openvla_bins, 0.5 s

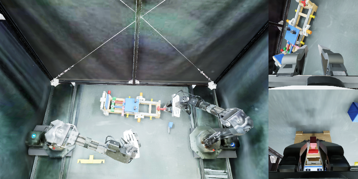R 212 134 1251, -52 34 79, -10 89 -45, 13. L 13 260 1030, 17 -19 97, 30 95 13, 24. Camera 1236, 3 -44 -90

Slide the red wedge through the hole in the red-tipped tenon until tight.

119 127 128 128 128 128 0 128 128 128 128 128 128 104
